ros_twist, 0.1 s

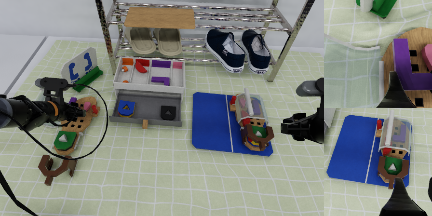R 270 -278 204, 65 6 -76, 9 -100 0, 31. L 399 322 45, 66 -1 -75, -4 -100 -2, 40. Camera -20 18 579, 64 1 -77, 5 -100 2

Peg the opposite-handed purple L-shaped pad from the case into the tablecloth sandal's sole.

right_twist: {linear: {x: 0.000, y: 0.000, z: 0.000}, angular: {x: 0.00, y: 0.00, z: 0.00}}
right_gripper: {position: 0.032}
left_twist: {linear: {x: 0.000, y: 0.000, z: 0.000}, angular: {x: -0.02, y: 0.04, z: 0.03}}
left_gripper: {position: 0.000}
